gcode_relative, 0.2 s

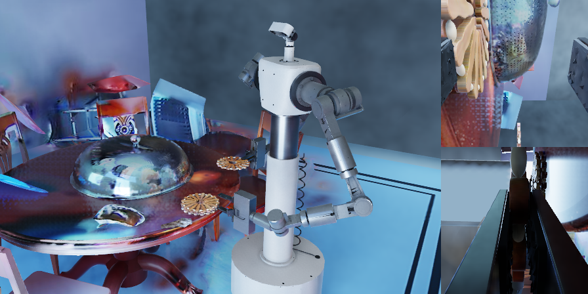R 136 -182 70, 86 50 1, 2 -2 -100, 6. L 409 213 61, 44 -90 0, -1 0 100, 56. Camera 948 1676 882, -32 -88 -34, -94 34 0

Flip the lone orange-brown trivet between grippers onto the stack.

T1 G91 G1 X35.8 Y22.1 Z20.6 A-11.2 B-10.8 C8.5 S0.0
T2 G91 G1 X0.0 Y0.0 Z0.0 A0.0 B0.0 C0.0 S56.5
